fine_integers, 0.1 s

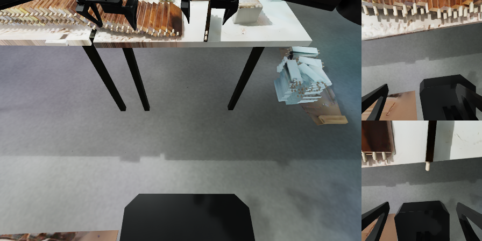R 717 -48 117, 24 -2 -97, -9 -100 0, 99. L 684 209 124, 24 -3 -97, -14 -99 -1, 99. Base. Camera 219 27 382, 50 0 -87, 0 -100 0
71718,-4797,11750,31065,-1349,3767,9904,68357,20861,12381,31020,-2274,3735,9900,0,0,0

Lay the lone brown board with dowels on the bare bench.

71710,-4802,11746,31068,-1351,3762,9904,68359,20828,12383,31031,-2273,3728,9900,1023,-155,0
